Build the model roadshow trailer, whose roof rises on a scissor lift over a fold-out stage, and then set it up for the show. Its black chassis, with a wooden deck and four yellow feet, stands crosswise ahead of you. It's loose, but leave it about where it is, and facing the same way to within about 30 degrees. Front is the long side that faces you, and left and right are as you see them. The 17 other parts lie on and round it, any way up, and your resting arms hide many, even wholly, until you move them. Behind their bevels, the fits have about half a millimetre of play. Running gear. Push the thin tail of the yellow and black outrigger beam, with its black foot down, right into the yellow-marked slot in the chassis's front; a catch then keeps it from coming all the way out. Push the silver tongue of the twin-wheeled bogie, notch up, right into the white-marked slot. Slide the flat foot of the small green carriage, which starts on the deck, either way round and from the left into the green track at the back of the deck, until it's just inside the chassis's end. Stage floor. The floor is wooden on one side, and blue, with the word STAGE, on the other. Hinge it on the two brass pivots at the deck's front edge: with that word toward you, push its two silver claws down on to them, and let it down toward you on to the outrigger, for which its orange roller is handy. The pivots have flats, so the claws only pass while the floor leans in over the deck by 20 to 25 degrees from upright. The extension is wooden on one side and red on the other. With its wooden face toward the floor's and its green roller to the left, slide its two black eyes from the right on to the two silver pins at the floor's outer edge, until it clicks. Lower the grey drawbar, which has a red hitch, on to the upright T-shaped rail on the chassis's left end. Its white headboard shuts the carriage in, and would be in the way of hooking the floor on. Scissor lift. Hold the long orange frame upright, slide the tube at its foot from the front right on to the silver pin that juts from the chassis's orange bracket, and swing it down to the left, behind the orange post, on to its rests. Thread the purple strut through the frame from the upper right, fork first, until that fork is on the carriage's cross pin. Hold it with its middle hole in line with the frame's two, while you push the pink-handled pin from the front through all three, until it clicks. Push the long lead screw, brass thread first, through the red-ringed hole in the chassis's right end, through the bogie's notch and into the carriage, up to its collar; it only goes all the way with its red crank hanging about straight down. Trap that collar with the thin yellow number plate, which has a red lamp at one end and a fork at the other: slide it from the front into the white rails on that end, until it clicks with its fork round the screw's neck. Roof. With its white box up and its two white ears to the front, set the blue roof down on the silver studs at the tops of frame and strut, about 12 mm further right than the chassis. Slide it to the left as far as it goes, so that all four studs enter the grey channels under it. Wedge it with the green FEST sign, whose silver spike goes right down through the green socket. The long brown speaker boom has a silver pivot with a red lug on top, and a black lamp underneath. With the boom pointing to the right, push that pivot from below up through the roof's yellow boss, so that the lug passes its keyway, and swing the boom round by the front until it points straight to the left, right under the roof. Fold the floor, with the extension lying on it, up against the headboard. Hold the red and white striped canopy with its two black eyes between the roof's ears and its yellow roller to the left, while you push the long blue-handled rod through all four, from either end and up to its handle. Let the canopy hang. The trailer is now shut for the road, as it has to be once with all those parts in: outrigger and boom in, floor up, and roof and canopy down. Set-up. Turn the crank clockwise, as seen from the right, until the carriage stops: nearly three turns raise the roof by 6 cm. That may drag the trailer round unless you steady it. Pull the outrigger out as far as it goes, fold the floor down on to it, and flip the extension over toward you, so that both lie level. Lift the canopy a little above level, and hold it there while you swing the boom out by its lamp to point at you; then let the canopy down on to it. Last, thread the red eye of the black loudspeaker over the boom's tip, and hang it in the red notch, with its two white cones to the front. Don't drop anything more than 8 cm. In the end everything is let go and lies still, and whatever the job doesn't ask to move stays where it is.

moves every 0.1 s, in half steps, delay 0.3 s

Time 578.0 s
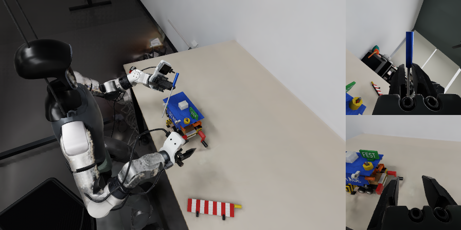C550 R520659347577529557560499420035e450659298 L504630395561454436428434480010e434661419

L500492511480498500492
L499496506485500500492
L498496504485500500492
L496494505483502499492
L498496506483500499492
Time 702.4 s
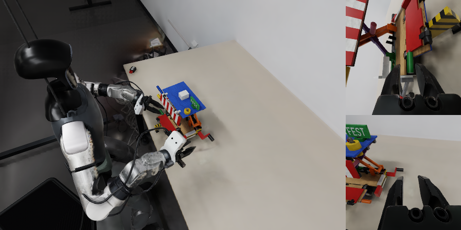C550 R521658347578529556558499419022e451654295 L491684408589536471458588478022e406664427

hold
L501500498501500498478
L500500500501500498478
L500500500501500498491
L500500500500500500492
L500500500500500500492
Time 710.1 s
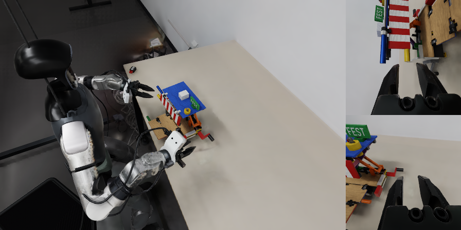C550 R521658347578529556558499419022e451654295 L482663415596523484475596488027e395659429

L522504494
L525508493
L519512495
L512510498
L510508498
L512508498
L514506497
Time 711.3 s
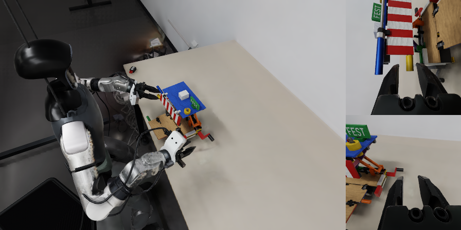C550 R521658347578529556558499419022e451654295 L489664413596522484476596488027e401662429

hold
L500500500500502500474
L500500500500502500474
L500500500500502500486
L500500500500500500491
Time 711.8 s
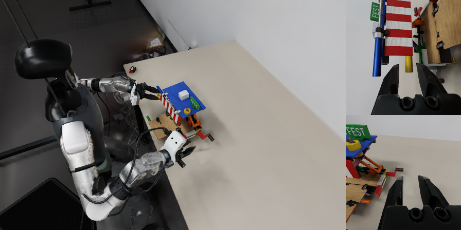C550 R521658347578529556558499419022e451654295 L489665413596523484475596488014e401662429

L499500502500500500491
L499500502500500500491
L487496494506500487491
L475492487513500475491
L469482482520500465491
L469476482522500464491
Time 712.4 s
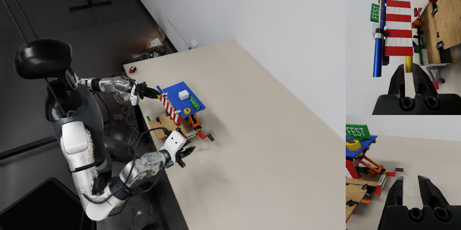C550 R521658347578529556558499419022e451654295 L489665413596521484477597488011e400662428

L471470481521500461491
L473466482521500461491
L479460484521502461491
L482456486521502461491
L488456488519502462491
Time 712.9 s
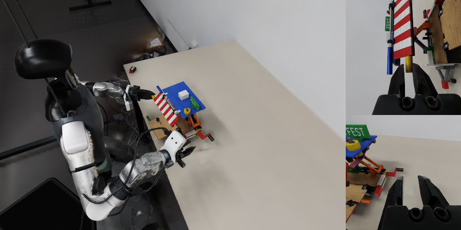C550 R521658347578529556558499419022e451654295 L482659410599495485506600504011e393663425

L491458492518500464491
L495466496515500470491
L499470497514500473491
L499480497507502483491
L499492497503502493491
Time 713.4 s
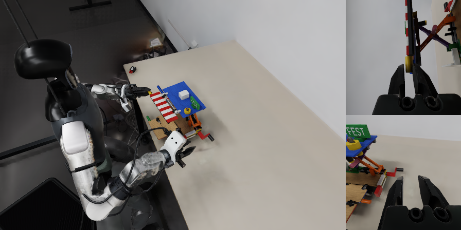C550 R521658347578529556558499419022e451654295 L480652408595474483529594516011e391663424

L499498497
hold
L499498497
hold
hold
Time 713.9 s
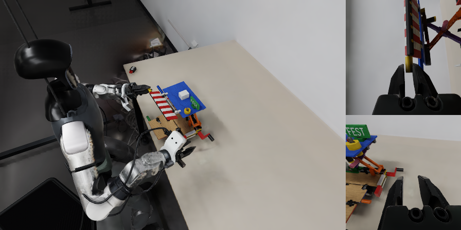C550 R521658347578529556558499419022e451655296 L480649409593468482536591519011e392664424

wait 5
R514492508515494496506
R530484515531490494506
R540480517541488491500
R540482517539486491500
R535484520538482488500
R532488521535480485500
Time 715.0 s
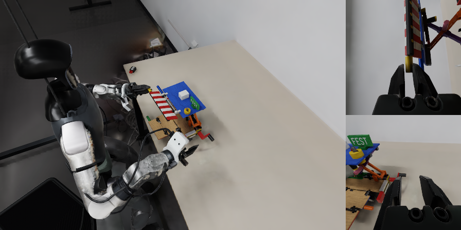C550 R525655350575516564563511423027e453657299 L480649408593467481536591519011e392664424

R522496525532476481500
R512502532528474480500
R500510541523470477500
R489516550518466477500
R475524557510464476500
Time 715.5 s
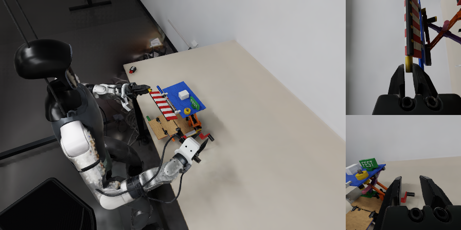C550 R531653355565491575575522438027e457662307 L480649408593467481536591519011e392664424

R464530563507462475500
R452534566502460475500
R445536568499460478500
R457528549496472485500
R457524544495474487500
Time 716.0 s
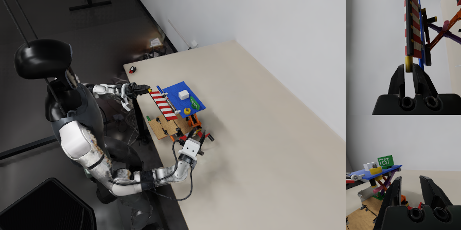C550 R526658367538471588592511464027e463664318 L480649408593467481536591519011e392664424

R455520544495474487500
R454520546497472488500
R463514534496478489500
R472510534497484492500
R477504534499486493500
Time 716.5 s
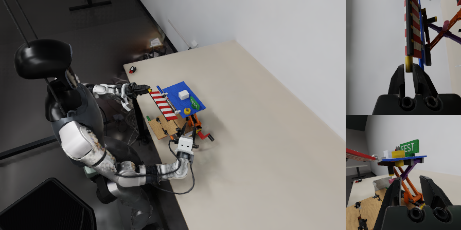C550 R518662375521471593598503479027e465664323 L480649408593467481536591519011e392664424

R480500535498488495500
R483500530498490495500
R485500529498490495500
R485498529500490496500
R485500529497490497500
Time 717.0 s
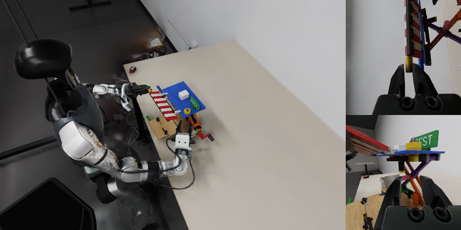C550 R515664379513472595599499486027e466664327 L480649408593467481536591519011e392664424

R484500526497490497500
R487498520499492497500
R488496517501494498500
R490496513499494497500
R490496513499494497500
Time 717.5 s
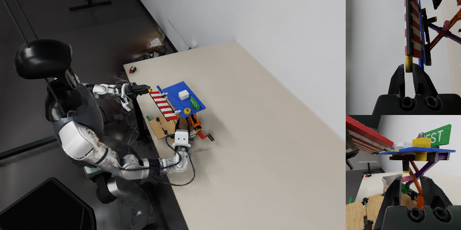C550 R513664382510472595599498489027e467663328 L480649408593467481536591519011e392664424

R491498511
R493498510
R494498508
R498498506
R498498504
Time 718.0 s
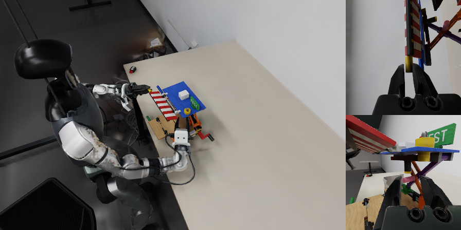C550 R513664383508472596600497491027e467663329 L480649408593467481536591519011e392664424

hold
hold
hold
hold
R499496513
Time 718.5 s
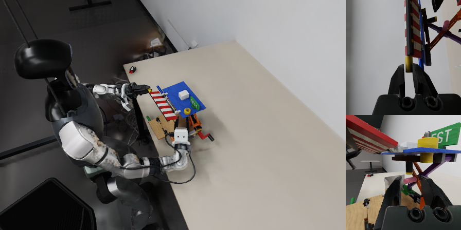C550 R512664384507472596600497492027e467663329 L480649408593467481536591519011e392664424

R501492522503502499500
R501490527
R501492522
R502500512
R501498513
R500496515
R502496516
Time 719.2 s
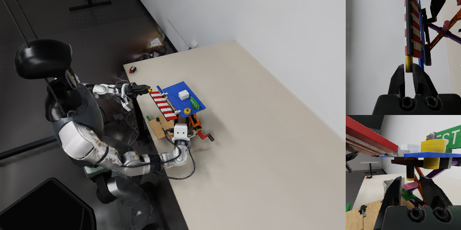C550 R512662388508471595600497491027e468663331 L480649408593467481536591519011e392664424

R502496516
R501496513
R501502507
R501502503
hold
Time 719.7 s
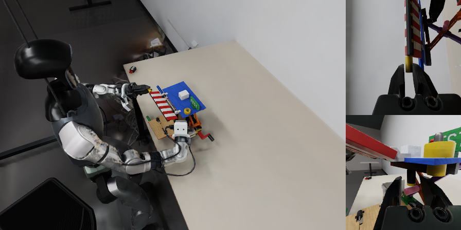C550 R513661391507471595600496491027e468662333 L480649408593467481536591519011e392664424

hold
hold
R499500502500500500472
R499500502500500500472
R499500502500500500485
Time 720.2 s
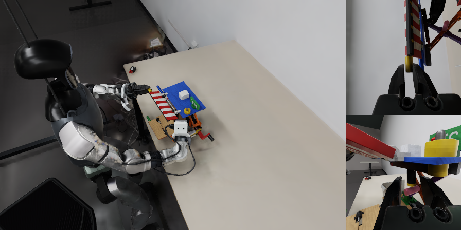C550 R513661391508471595600497491027e468662333 L480649408593467481536591519011e392664424

R500500500500500500487
R500500500500500500487
R500500500500500500487
R487500490
R475502478500502500490
R470500468500504500490
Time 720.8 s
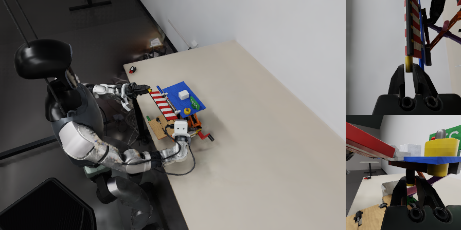C550 R513661391508471595600497491013e467663332 L480649408593467481536591519011e392664424

R477500464
R485500474
R493500475
R498500475502502501490
R499500473
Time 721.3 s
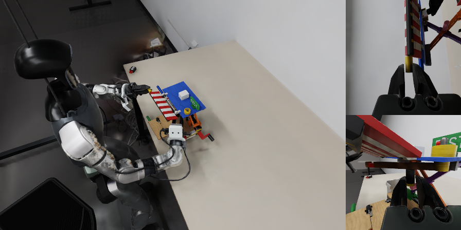C550 R508662386510472595599496488013e462667326 L480649408593467481536591519011e392664424

R500500474
R500500480
R502500479
R505502478502502501490
R507502475
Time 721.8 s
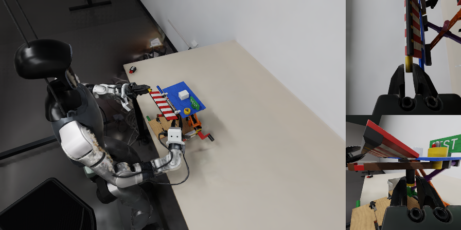C550 R508661382511472595599496488013e461667323 L480649408593467481536591519011e392664424

R507502479
R505502483
R506502487
R505502489
R504502491
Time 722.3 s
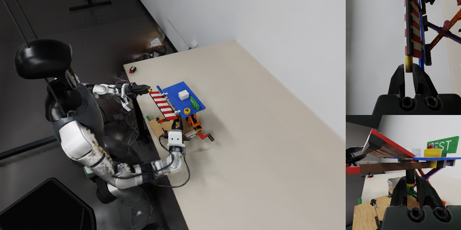C550 R508661380510471595599496488013e461667322 L480649408593467481536591519011e392664424

R504502491
R503502493
R502500494
hold
hold
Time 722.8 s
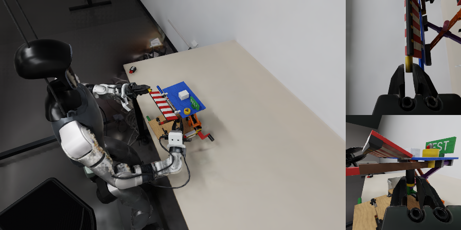C550 R509661379511471595599496487013e461667322 L480649408593467481536591519011e392664424

hold
hold
R498500499499502502514
R500500500499502502513
R499500502500500500511
hold
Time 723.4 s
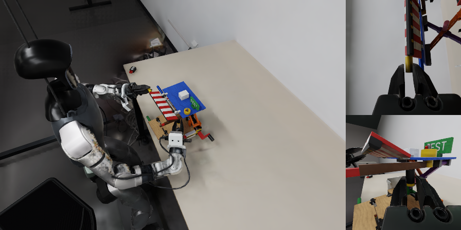C550 R509662379512471595599497487014e461667321 L480649408593467481536591519011e392664424

hold
hold
hold
R498504484
R496508470
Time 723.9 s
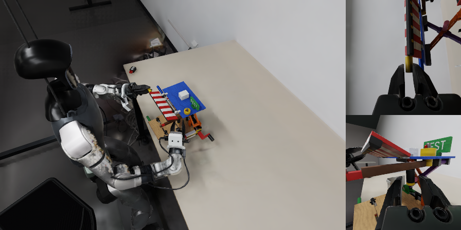C550 R509662378512471595599497486025e460667321 L480649408593467481536591519011e392664424

R498508469
R499508467 L498506499498500504491
R500508470 L498508499497500507491
R500510470 L499510497496500509491
R500508474 L500506500495500507491
R501508478 L500506500496500505491
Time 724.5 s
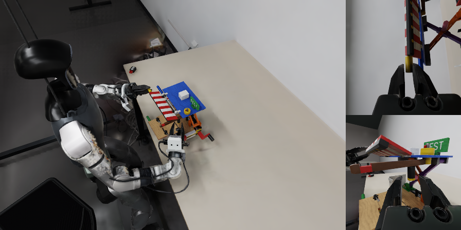C550 R508663374511471595599496487025e460667319 L480650408593469481534592519011e392664424

R501506483 L498510499494500508491
R502504490 L498514499493500512491
R501504492 L500512500493500512491
R501504492 L500510500493500510491
R501504492 L500506500495500507491
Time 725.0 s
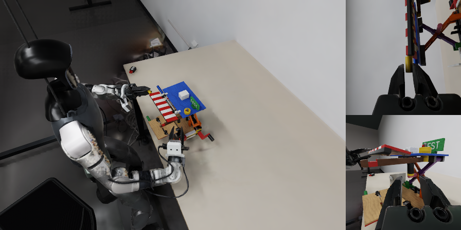C550 R507664371511470595599496487025e459667318 L480652408595474483529594517011e391663424

R502502494 L500504500
hold
hold
hold
hold
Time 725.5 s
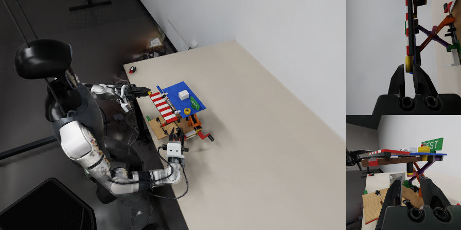C550 R508664370512471595599497487025e459667318 L480653408596478483525596514011e391663424

L500502500500500500515
L500502500500500500515
L500502500500500500511
hold
hold
hold
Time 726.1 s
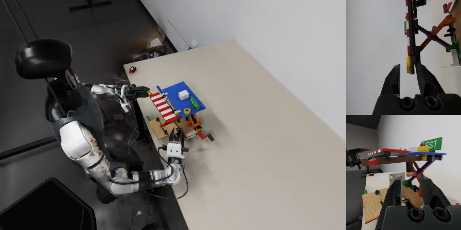C550 R508664370512471595599497487025e459667318 L480653408596478483524596514024e390663424

hold
L486502503
L477506503
L472502505
L483492504
L486492503
L488494503
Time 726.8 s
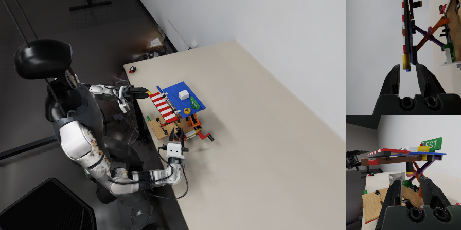C550 R508664370512471595599497487025e459667318 L477655409596479484523596514024e388662424

L484498502
L484498502
L484496502
L486496503
L493494501
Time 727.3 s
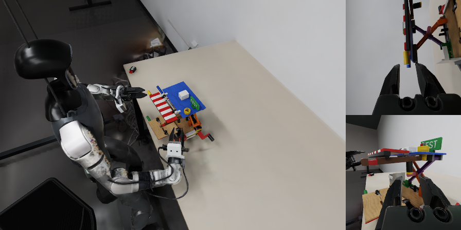C550 R508664370512471595599497486025e459667318 L473656409596479484523596514024e384660423

L497494501
L500494500
L500494500
L500496500
L500496500
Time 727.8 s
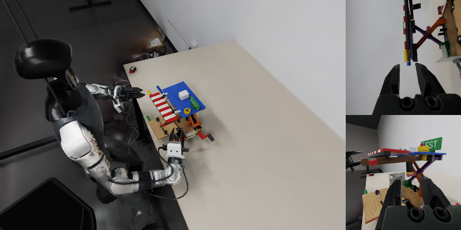C550 R508664370512471595599497486025e459667318 L472656410596478483524596514024e383659423

L500496500
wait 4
L504496530492490499528
L511492559484480497528
L512494564482478497517
L510496572479476498500
